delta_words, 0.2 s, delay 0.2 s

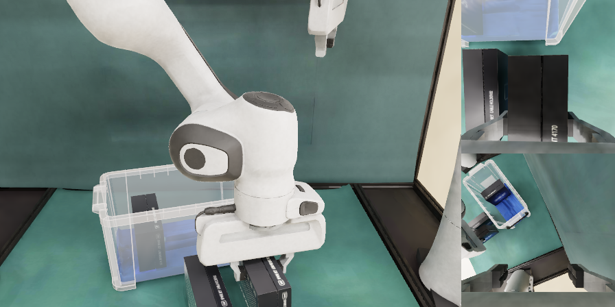R 188 153 834, 1 100 0, 37 -1 93, 78. L 48 453 528, -1 100 -3, 97 2 25, 54. Camera 563, 0 42 91, 100 0 0

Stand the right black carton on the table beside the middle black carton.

R right 0 L right 12 down 20 tipaway 2 ccw 1 close 2
